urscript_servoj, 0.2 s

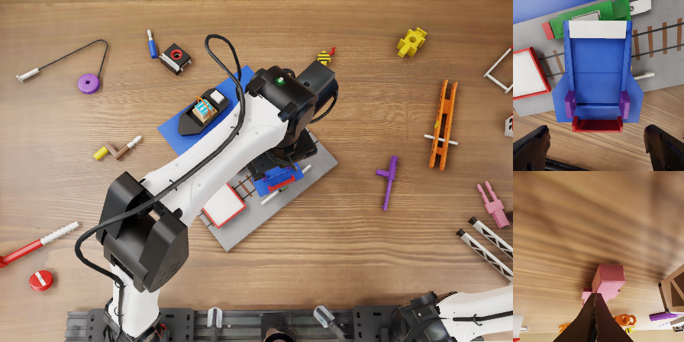R joints -66 112 64 -49 -31 84, 203 -488 31, 42 30 -86, -48 87 7, 0. L joints -43 116 104 -78 -1 -67, 287 -8 149, 0 1 -100, 42 -91 0, 68. Camera 29 21 890, 31 1 -95, -1 -100 -1
servoj([-1.1455, 1.9532, 1.1125, -0.8492, -0.5330, 1.4731]) # right
rq_move(255) # right
servoj([-0.7465, 2.0185, 1.8107, -1.3693, -0.0192, -1.1716]) # left
rq_move(62) # left

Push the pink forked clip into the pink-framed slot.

servoj([-1.1438, 1.8972, 1.1307, -0.8645, -0.5260, 1.4659]) # right
rq_move(64) # left
